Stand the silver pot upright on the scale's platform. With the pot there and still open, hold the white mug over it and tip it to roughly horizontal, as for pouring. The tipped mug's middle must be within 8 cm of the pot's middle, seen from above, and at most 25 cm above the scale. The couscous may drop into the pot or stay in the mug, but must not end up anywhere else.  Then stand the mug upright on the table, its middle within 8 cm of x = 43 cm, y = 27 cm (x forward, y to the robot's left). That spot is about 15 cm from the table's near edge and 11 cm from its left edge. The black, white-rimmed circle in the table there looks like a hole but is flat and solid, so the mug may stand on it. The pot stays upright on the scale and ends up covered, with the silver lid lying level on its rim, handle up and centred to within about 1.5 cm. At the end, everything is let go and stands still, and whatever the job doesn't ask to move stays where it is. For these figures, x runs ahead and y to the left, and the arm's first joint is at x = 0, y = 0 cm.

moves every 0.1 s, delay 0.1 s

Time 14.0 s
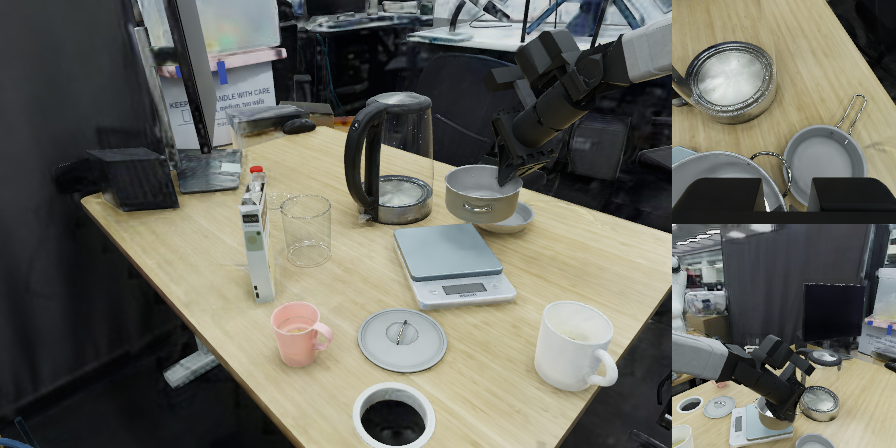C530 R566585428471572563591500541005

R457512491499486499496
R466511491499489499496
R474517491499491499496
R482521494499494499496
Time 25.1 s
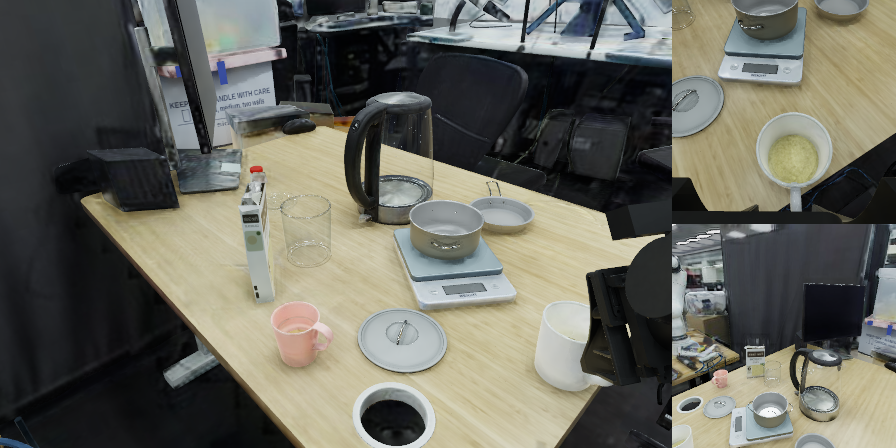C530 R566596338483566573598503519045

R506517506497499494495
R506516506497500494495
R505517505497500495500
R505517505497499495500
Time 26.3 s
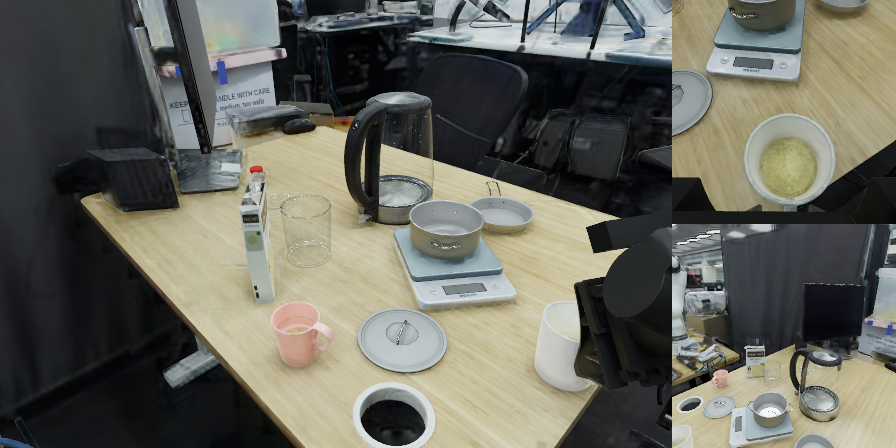C530 R567601341486568572598500520040

R501502500
hold
hold
hold
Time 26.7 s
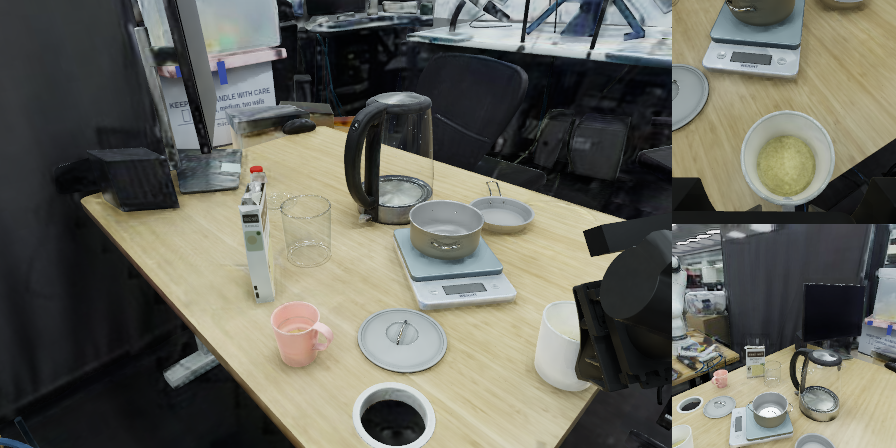C530 R568602341486569571598499520040

R500500500500500500460
R500500500500500500460
R500500500500500500475
R500500500500500500493
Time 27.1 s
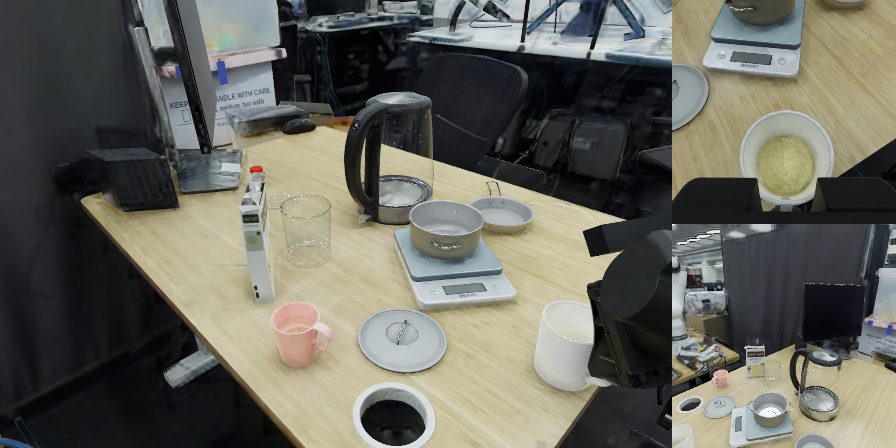C530 R568602341486569571598499520007

R500500500500500500493
R500500500500500500493
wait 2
R500491500501500500493
R500481500503500500493
R498462503504500501493
R492443507506500504493
R479428515505500508493
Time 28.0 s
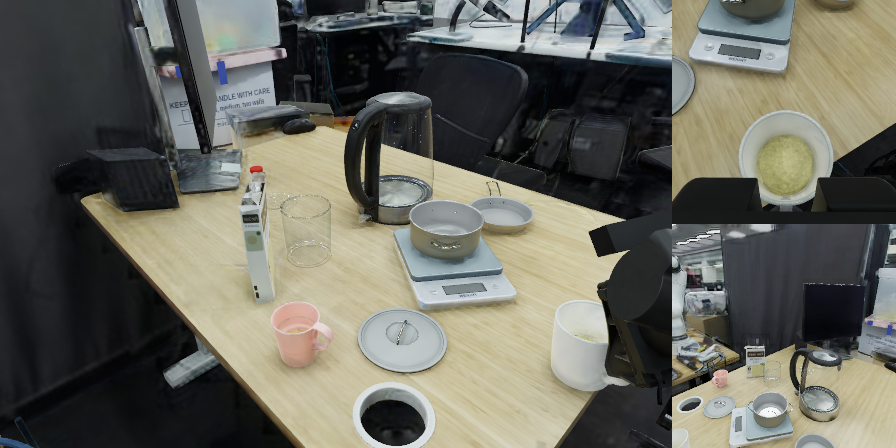C530 R573600340492571570598491520007

R470419522503500511494
R474430522502501510494
R482445518502500507494
R488463510502499505494
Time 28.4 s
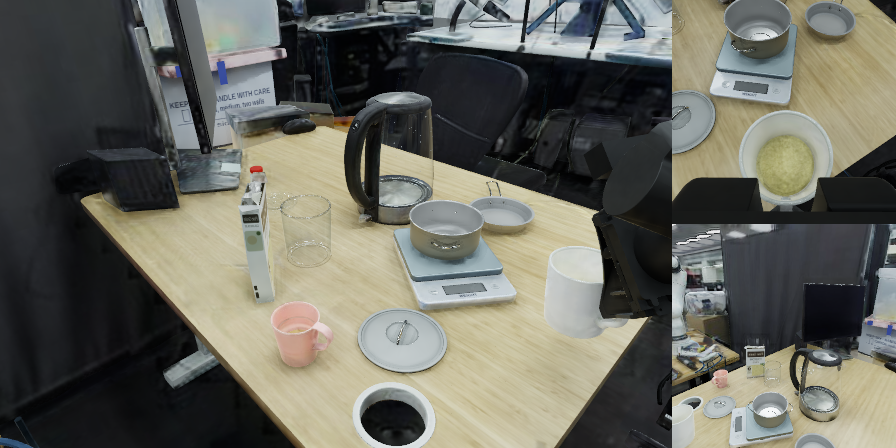C530 R568583344490571570598495519007

R490473506503499505494
R491477505504500506494
R491477506504500506494
R492477506504501506494
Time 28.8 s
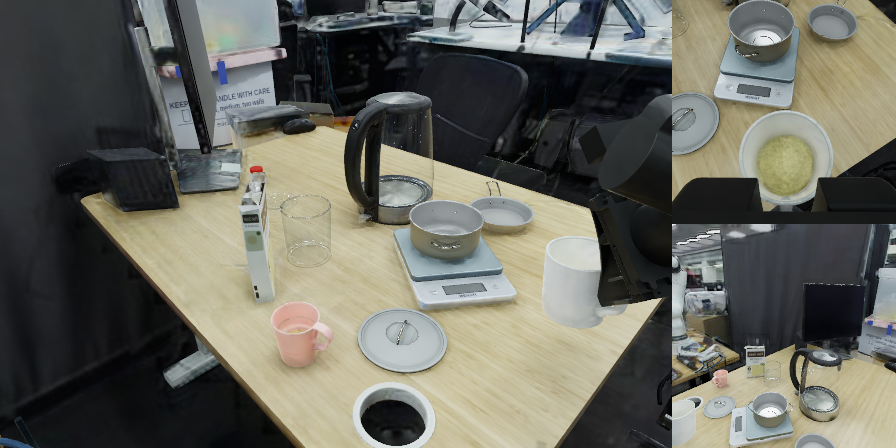C530 R567581345490572568598494521007

R492477506504501506494
R492479506504501506494
R495484505504501505494
R499491504503501502494
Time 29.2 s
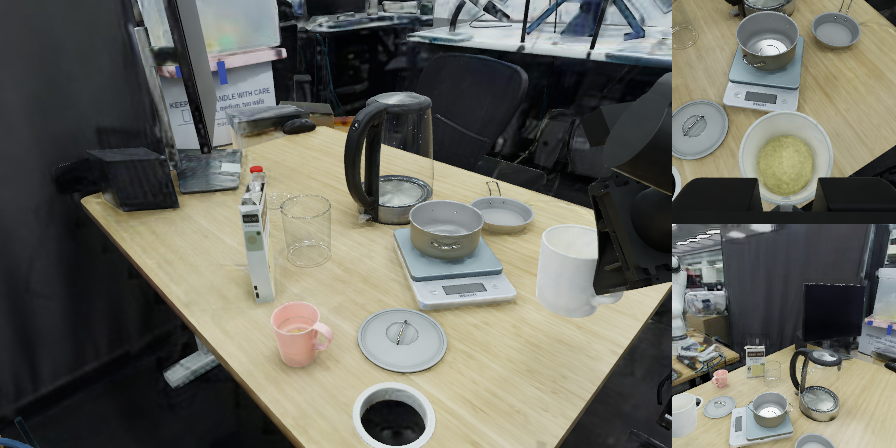C530 R565577345487571569598498521007

R501497503
R500499502
hold
hold
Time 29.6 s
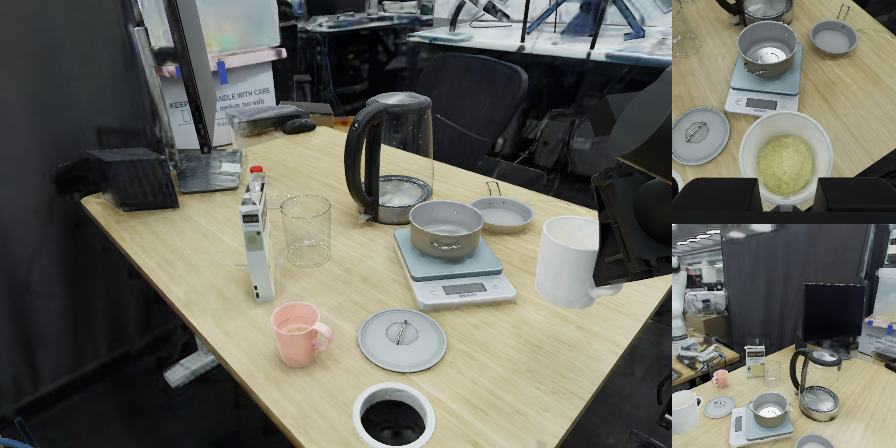C530 R565575346487569571598499520007

hold
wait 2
R495496509500501500494
R490491518500502500494
R484487528499503500494
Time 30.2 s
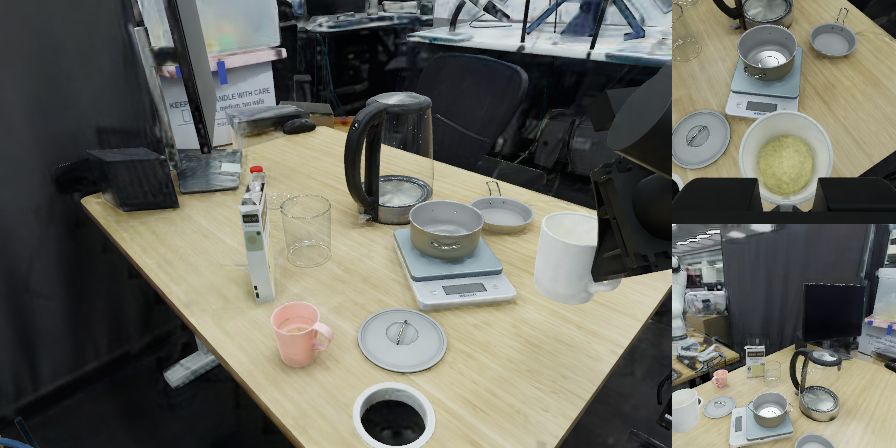C530 R564573348486568572598500519007

R482490531498502500494
R482493531496501499494
R486500519496500499494
R483501518494499503494
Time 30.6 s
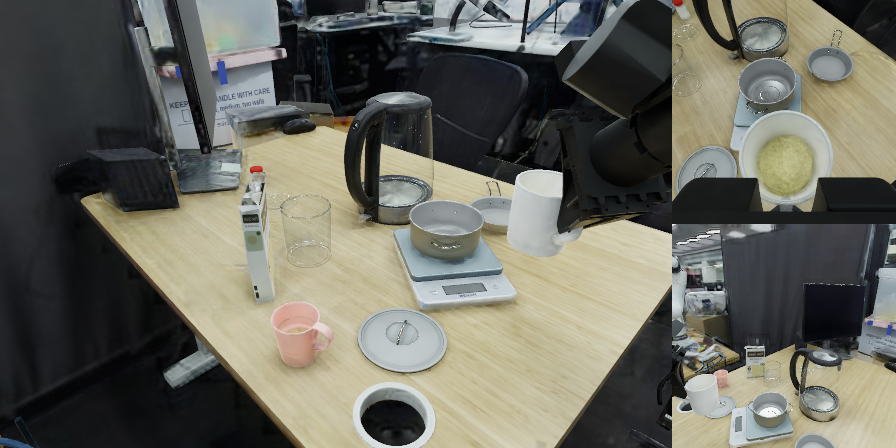C530 R559566360489566574599503513007

R481501521492499507494
R477499529491499510494
R473497531490499514494
R471498529489498516494
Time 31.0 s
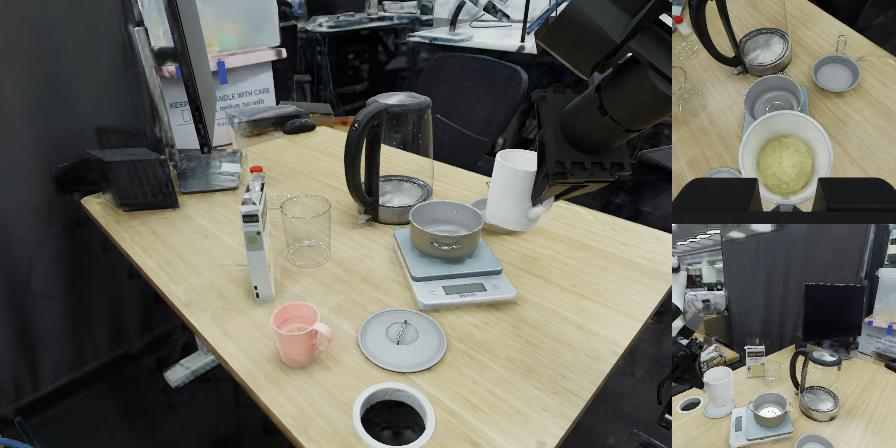C530 R555563370486568572599511509007

R472501523489497515494
R471501522489496516494
R469500523488496518494
R470500521489497517494
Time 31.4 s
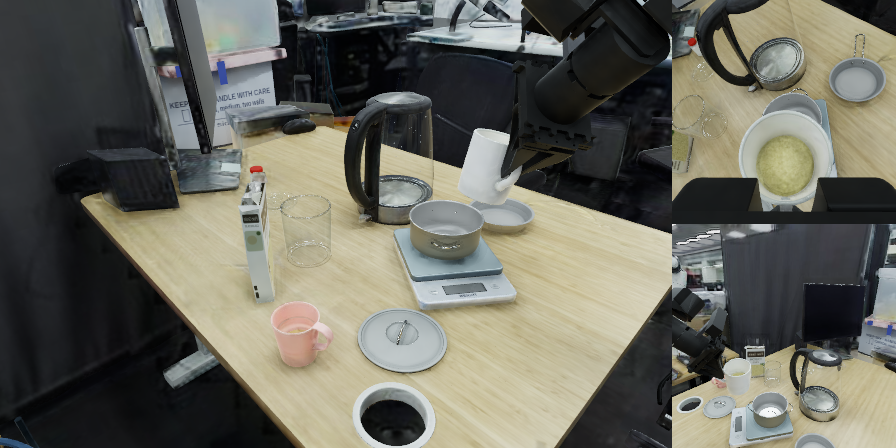C530 R548559383476569568596529505007

R470500522488497520494
R469500522487497523494
R474503513489497519494
R477505507488497520494
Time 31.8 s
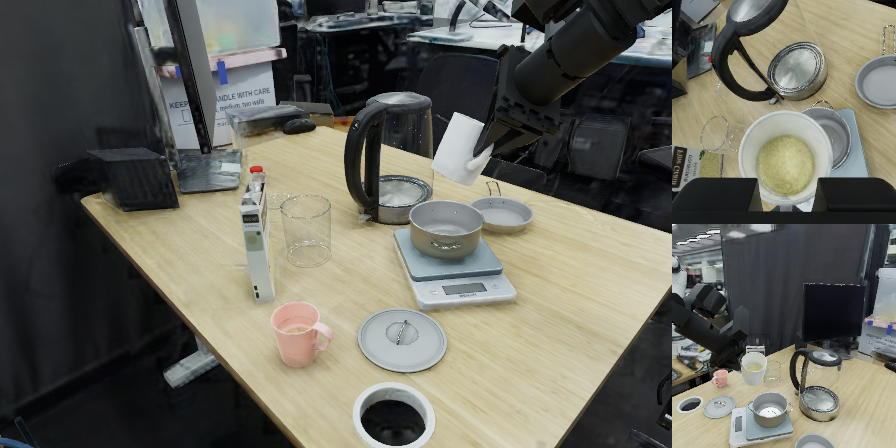C530 R544557393466568565590543501007

R478506504487496523494
R479510503486495527494
R486519499483495527494
R491529491480493525494
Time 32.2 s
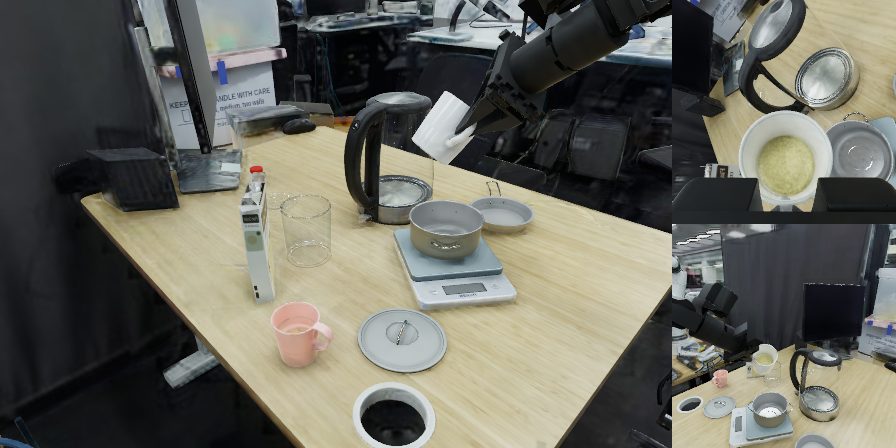C530 R540553401449557564574567499007

R491529487479492525494
R489523487481492526494
R489520487481492527494
R490524486480492527494
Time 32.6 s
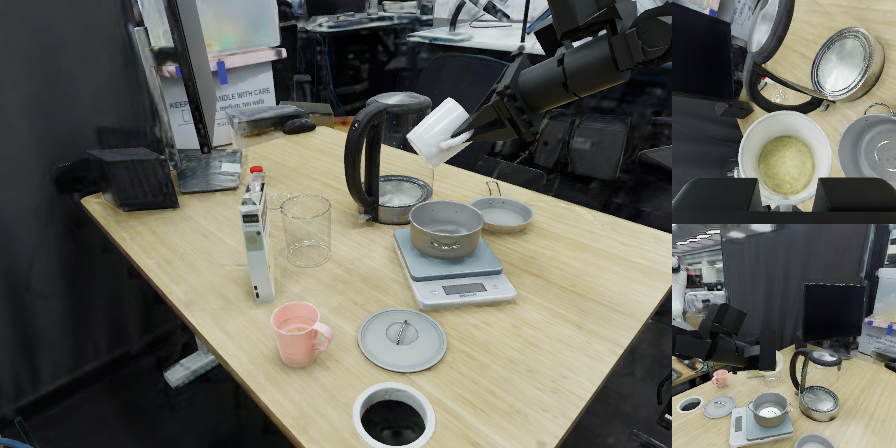C530 R539555404436548560557582495007

R492527486479491525494
R493528483480491517494
R494527483480491516494
R493522485483492519494
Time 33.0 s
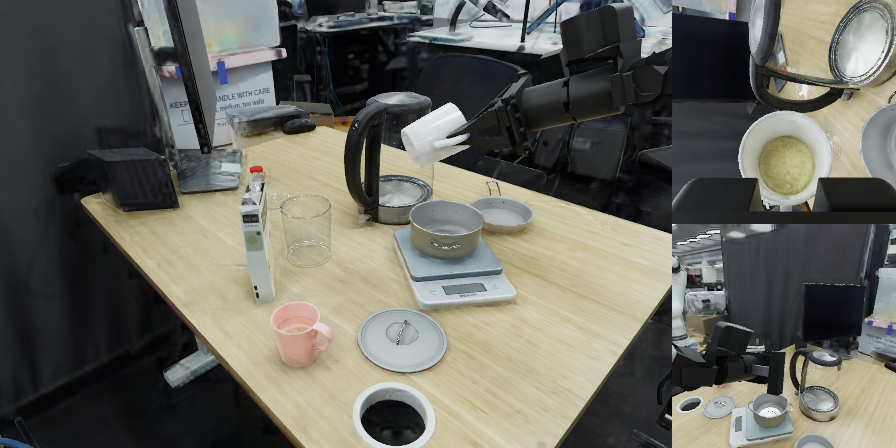C530 R538557406425536556537592489007

R495520486484492517494
R497525486482492515494
R497526486483492515494
R498524485485492511494
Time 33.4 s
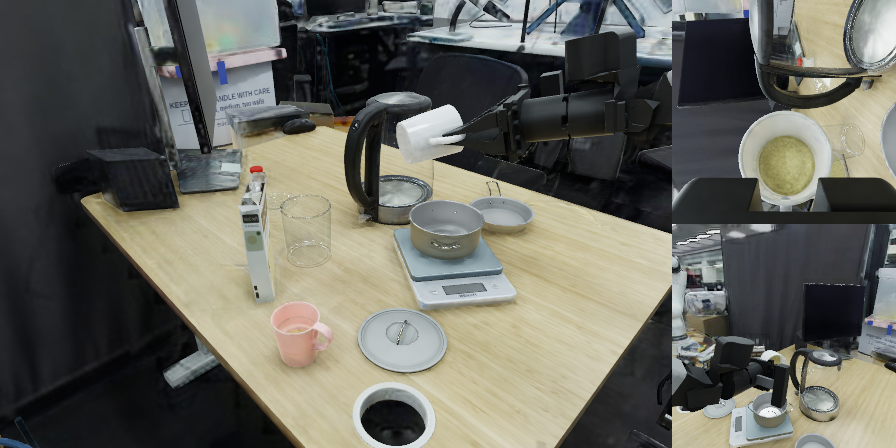C530 R537556408419524553519597485007

R499524483486493505494
R499521483488493502494
R498518484491493501494
R498518485492493501494
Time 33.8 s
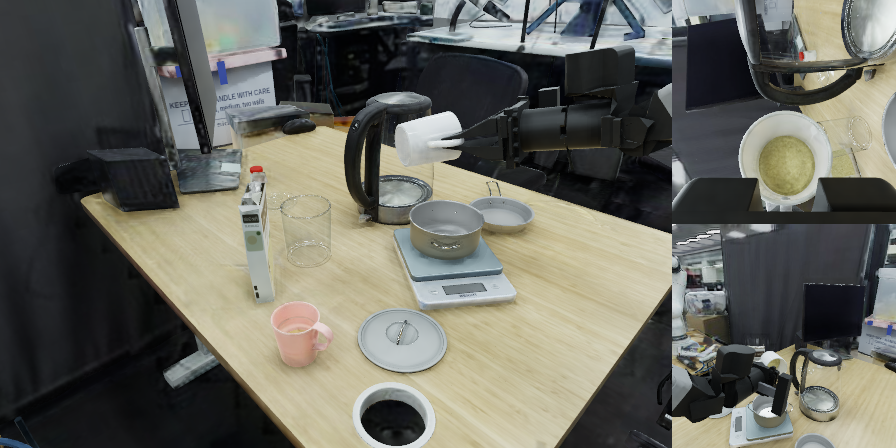C530 R537558407417522551513597480007

R499518485493493501494
R499517487493494501494
R499513490495496500494
R499505495498497500494
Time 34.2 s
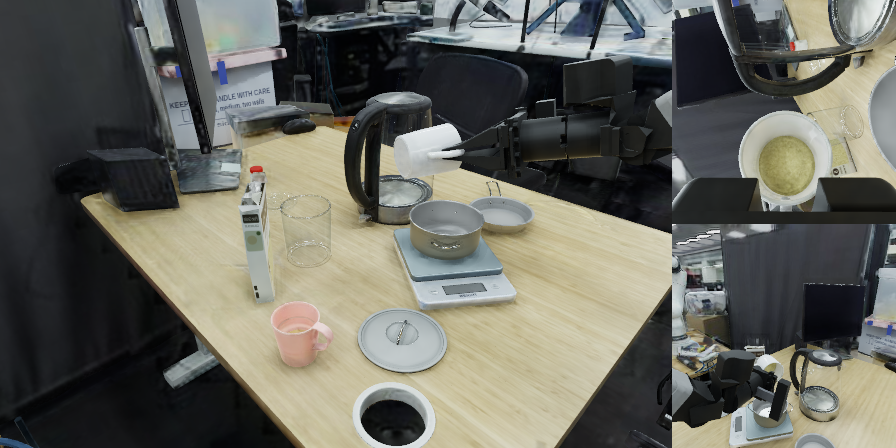C530 R536563404415525546513596473007

R499498498
R500497500
R500497501
R500497502
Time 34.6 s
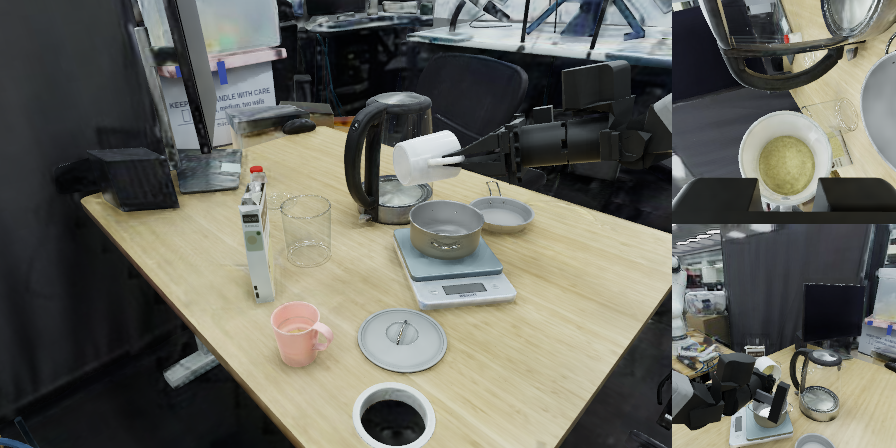C530 R536563403414525544513595473007

R500497502
R500497502
R500498502
R500498502
R500498502
R500498501
R500497501
R500498501
R500497501
R500498501
R500498501
R500498501
R499497499502501495494
R497496497504501490494
R495491494508501485494
R493478493514500483494
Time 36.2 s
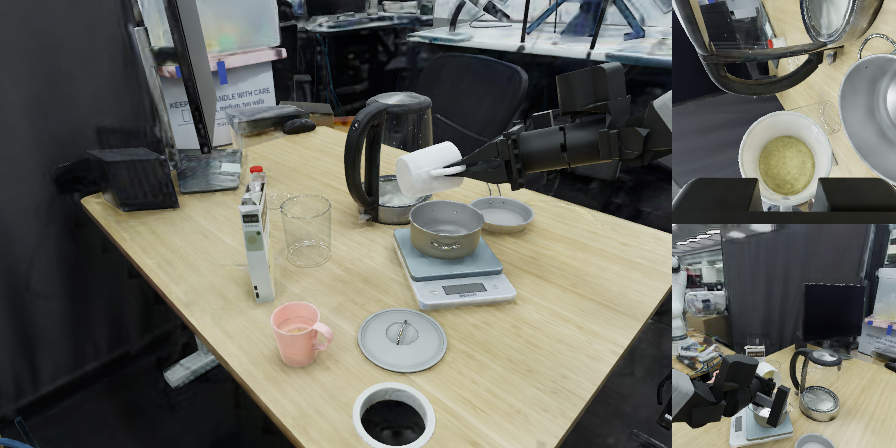C530 R538568403417535544522592468007

R489466491518498482494
R487461490520497482494
R488465490520497481494
R490472491518498479494
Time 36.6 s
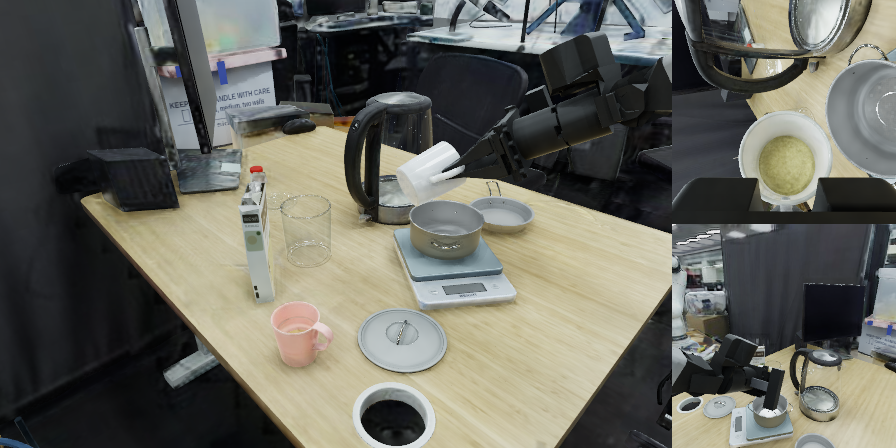C530 R536567400426550545544586475007

R492477492517498478494
R493477492517498478494
R493476493518498479494
R493476494517499479494
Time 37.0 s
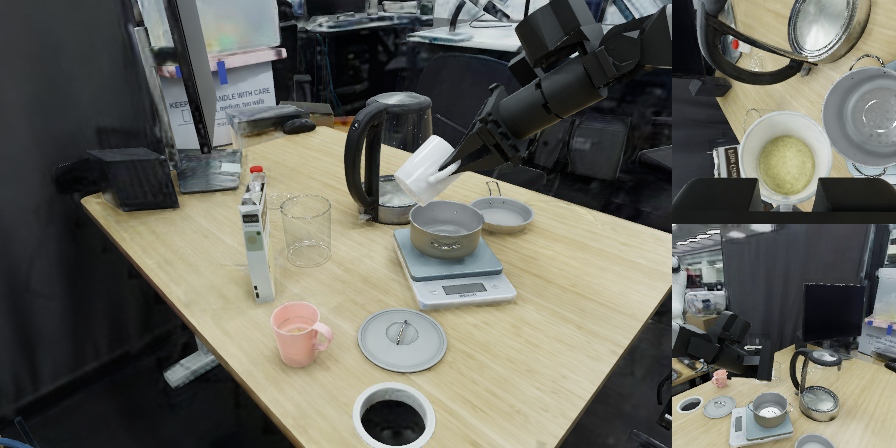C530 R534564397439563548566574486007

R492482490517499478494
R492488487516498478494
R491501477514496479494
R491512470512495480494
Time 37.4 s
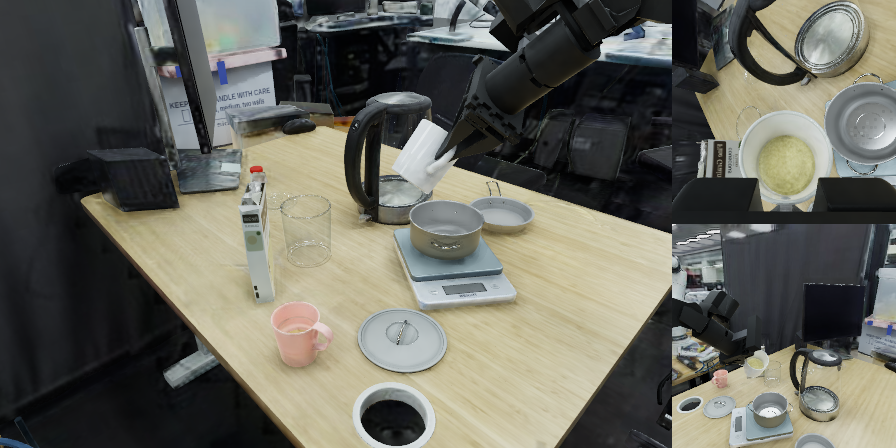C530 R531558391452568556582557500007

R493517470510496483494
R494519467509495485494
R497523465508495486494
R499528460507494486494
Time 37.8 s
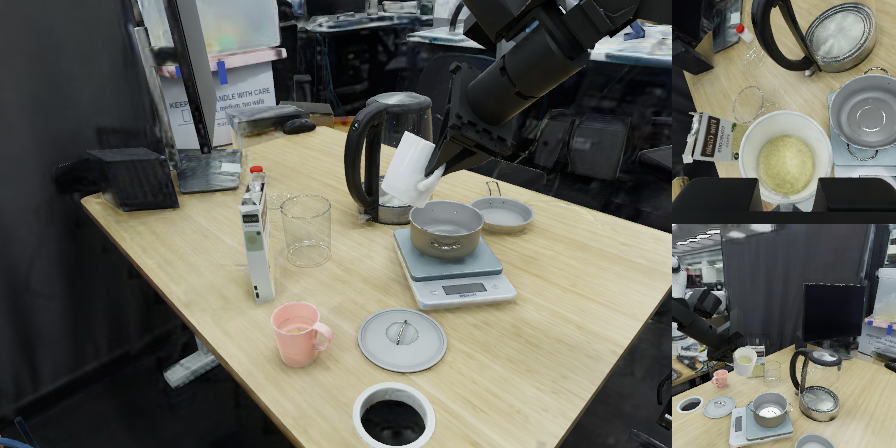C530 R526562380458570558589545510007

R501519470506496490494
R501513470506496492494
R500511468508495493494
R500514462508494491494
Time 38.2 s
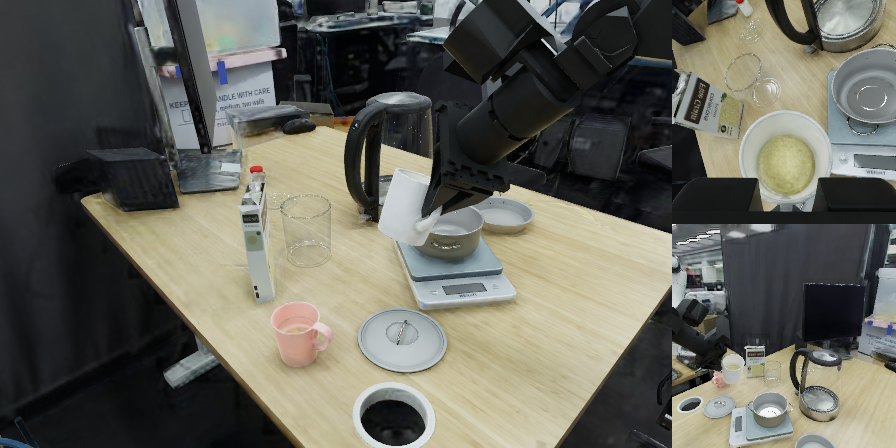C530 R524569371461571558592536518007

R501509467507495493494
R500507468507495494494
R501509468508495493494
R501512463509495491494
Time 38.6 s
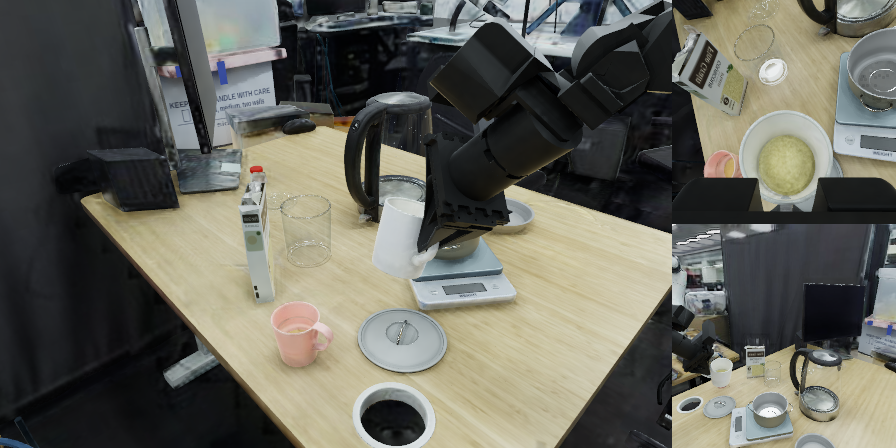C530 R522574361461571558592530526007

R502509470507496493494
R502511469507495493494
R503517469507496491494
R503522466508495489494
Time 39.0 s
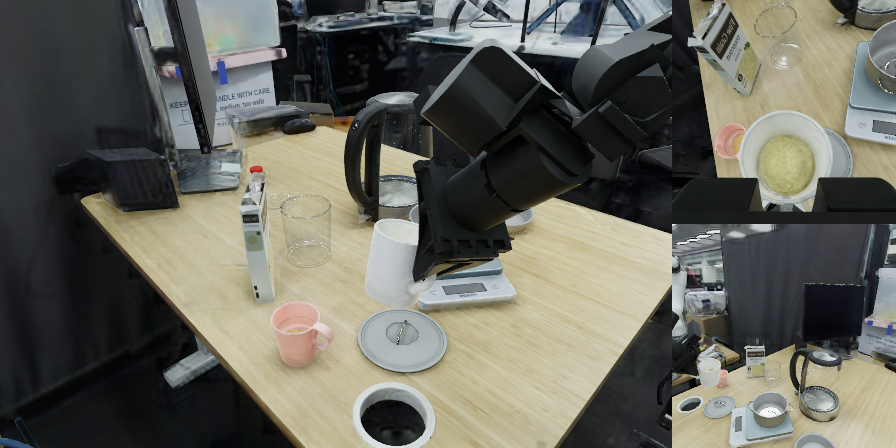C530 R519575350459570558591524534007

R503520471507496491494
R504527470507496489494
R505531470507496487494
R504534465508495486494
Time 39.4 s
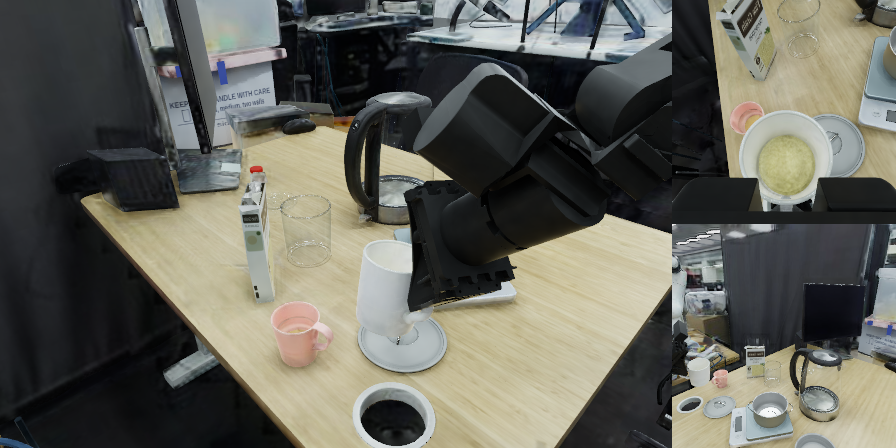C530 R516577339458569559589519541007

R504527472507496489494
R500524474507496491494
R499523476508497492494
R499525477508498492494
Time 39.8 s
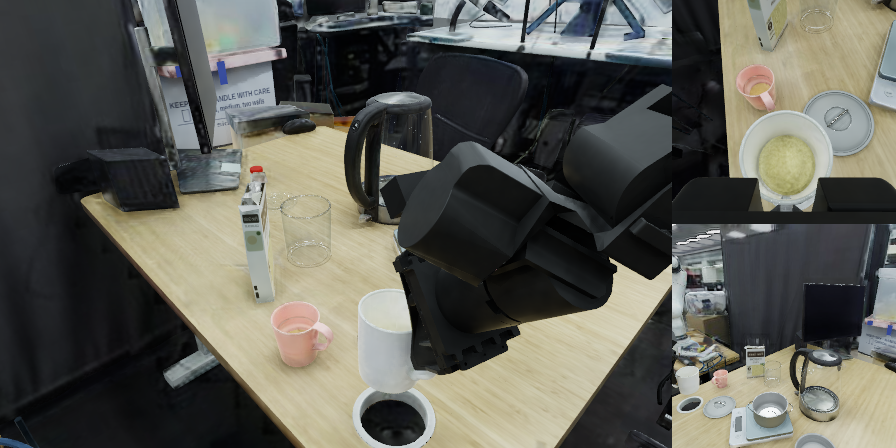C530 R516586329461571558587508549007

R500528480507498493494
R501525487506499496494
R501521495506501498494
R503519498506501498494
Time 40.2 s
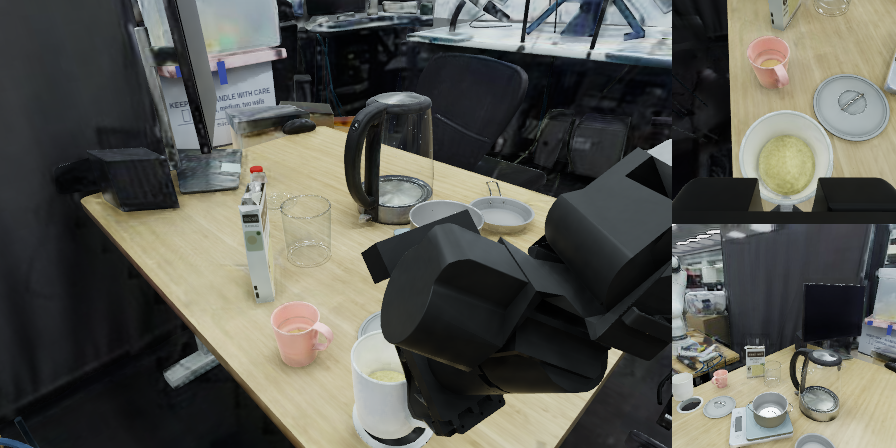C530 R514593323461571559585503553007

R507519498505501496494
R510521497505501495494
R511522498504501495494
R511523498504501495494
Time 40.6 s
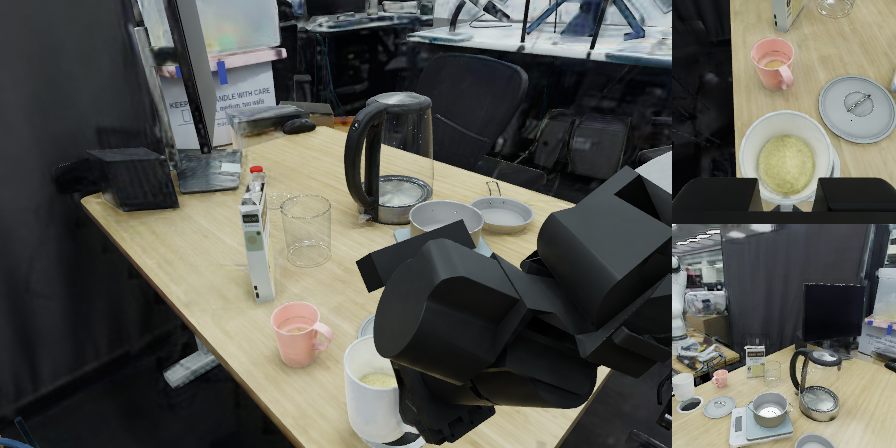C530 R512595322460570560585504553007

R512524498504501495494
R513525498504501495494
R514525498504501495494
R514521498504501494494
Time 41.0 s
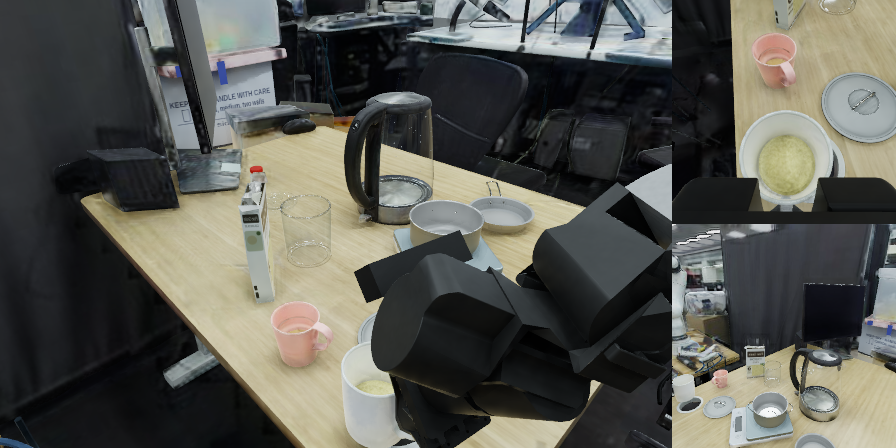C530 R512598322460570560585504553007

R513518498504501494494
R513516498504501495494
R512514498504501495494
R512514498504501495494
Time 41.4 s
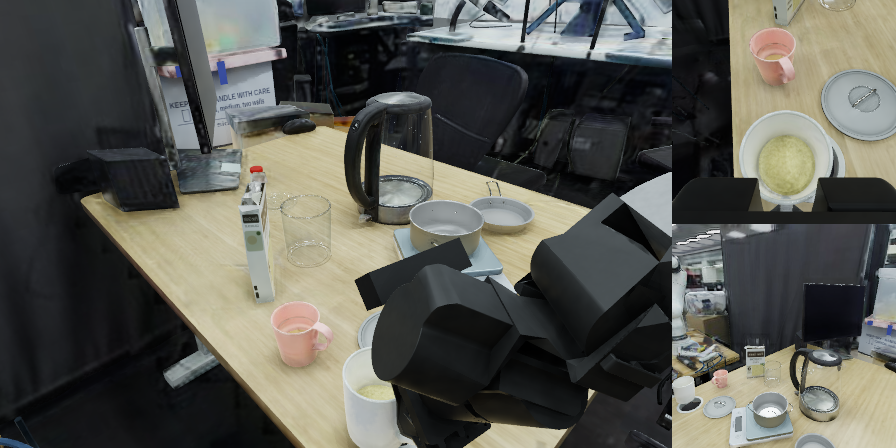C530 R512599322460570560585503552007

R512514498504501495494
R512513499503501496494
R509510500502501497494
R505504502
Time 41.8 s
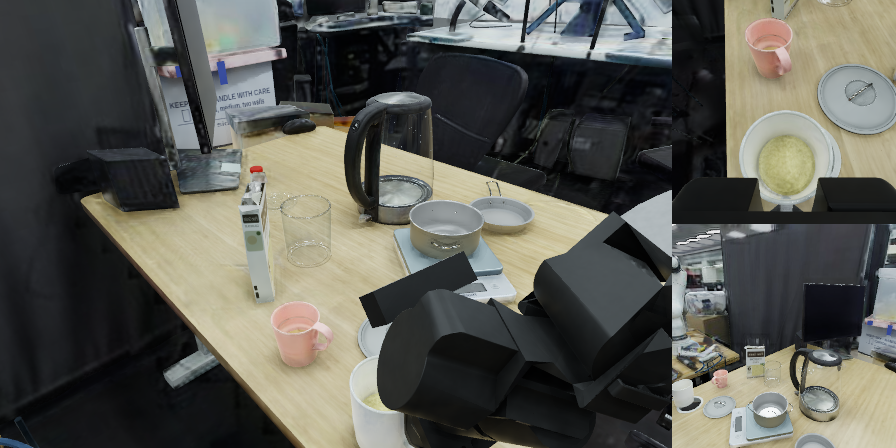C530 R514601322463570561585500552007

R502501502
R501501501
hold
hold
